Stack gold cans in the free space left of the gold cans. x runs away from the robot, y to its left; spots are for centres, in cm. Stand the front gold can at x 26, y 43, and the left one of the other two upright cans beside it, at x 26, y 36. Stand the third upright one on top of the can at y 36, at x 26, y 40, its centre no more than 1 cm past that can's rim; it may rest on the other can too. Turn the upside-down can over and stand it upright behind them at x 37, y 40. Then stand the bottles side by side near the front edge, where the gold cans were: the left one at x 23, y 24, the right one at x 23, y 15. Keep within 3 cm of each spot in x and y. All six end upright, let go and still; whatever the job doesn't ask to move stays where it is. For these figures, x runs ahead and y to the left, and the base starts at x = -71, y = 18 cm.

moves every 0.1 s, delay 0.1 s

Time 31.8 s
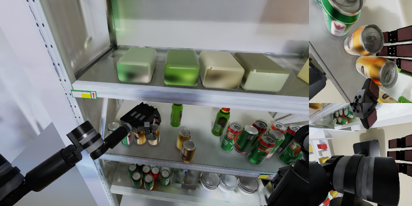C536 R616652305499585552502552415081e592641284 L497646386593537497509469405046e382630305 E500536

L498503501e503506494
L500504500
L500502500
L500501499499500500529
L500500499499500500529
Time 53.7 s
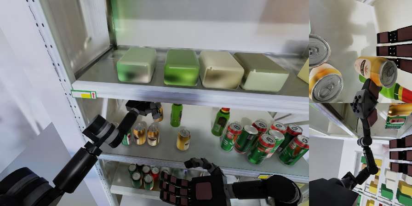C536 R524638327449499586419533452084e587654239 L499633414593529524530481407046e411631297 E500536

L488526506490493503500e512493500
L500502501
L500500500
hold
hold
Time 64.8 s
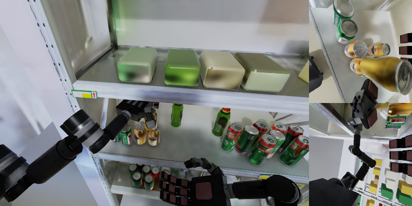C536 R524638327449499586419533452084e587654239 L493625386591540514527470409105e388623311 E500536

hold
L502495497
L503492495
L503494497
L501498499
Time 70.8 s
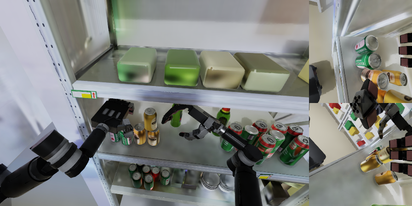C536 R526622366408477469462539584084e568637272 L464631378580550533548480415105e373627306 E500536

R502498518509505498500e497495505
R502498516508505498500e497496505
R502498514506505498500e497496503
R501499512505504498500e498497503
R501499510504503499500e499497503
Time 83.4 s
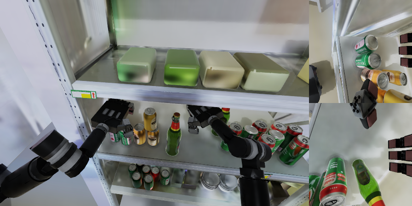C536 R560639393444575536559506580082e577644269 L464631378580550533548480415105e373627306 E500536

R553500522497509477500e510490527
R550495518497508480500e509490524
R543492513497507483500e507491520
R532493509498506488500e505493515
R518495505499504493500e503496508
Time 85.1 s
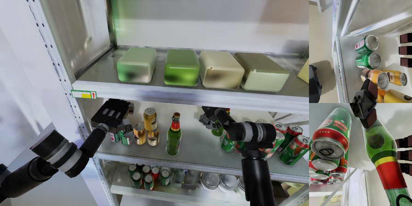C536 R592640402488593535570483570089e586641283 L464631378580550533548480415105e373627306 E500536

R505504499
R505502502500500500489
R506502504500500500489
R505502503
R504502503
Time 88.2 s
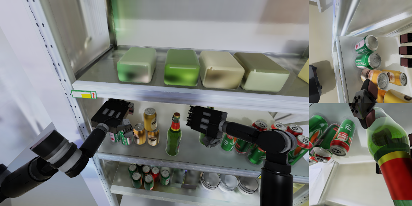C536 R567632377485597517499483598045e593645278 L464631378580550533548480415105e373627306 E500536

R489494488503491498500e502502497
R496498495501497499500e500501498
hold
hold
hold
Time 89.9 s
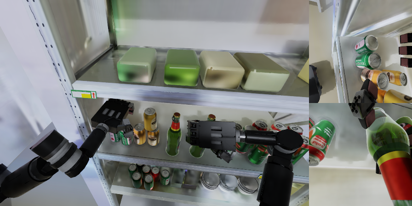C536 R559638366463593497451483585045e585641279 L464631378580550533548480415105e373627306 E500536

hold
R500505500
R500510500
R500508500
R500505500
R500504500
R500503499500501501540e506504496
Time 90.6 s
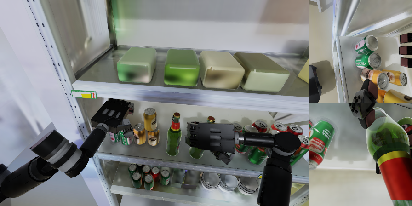C536 R559642366463593497451483585045e586642278 L464631378580550533548480415105e373627306 E500536

R500501500500501501540e505503497
R500501500500500499510
hold
hold
hold
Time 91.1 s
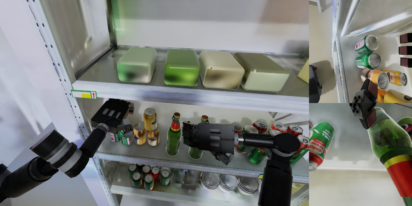C536 R559642366463593498452482586083e587643276 L464631378580550533548480415105e373627306 E500536

R498499497
R496497495
R495497495
R496498497
R495491489
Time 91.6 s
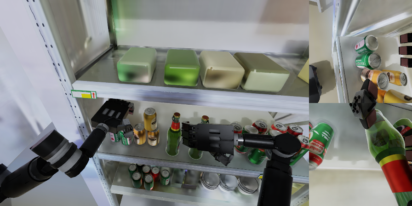C536 R557641365463593498452482586083e586643276 L464631378580550533548480415105e373627306 E500536

R493484479e501503495
R496490488e504503497
hold
hold
hold
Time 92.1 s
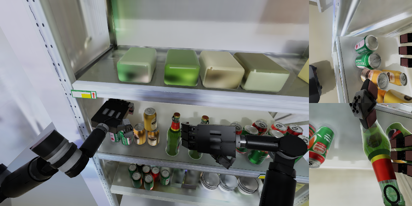C536 R555637359463593498451483586083e585644274 L464631378580550533548480415105e373627306 E500536

R497487487501498504500e497500498
R492460456504493511500e491500494
R492448433506490513500e487500490
R496464446506492508500e490500492
R499487479503497502500e496500496
R500498497
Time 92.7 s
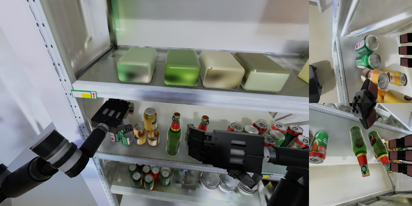C536 R552620337449586499445469577083e581644271 L464631378580550533548480415105e373627306 E500536

hold
hold
hold
hold
hold
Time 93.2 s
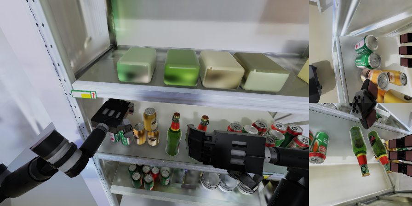C536 R552619336449586499445469577083e581644271 L464631378580550533548480415105e373627306 E500536

hold
hold
hold
hold
hold
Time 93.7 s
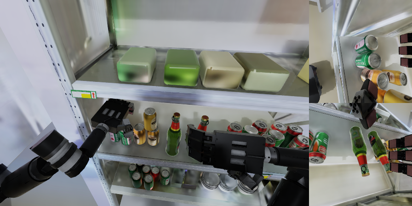C536 R552619336449586499445469577083e581644271 L464631378580550533548480415105e373627306 E500536

hold
hold
hold
hold
hold
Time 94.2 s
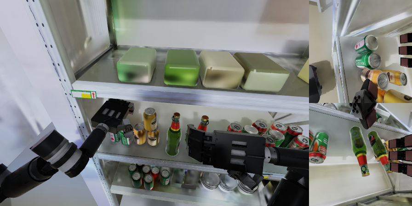C536 R552619336449586499445469577083e581644271 L464631378580550533548480415105e373627306 E500536

done
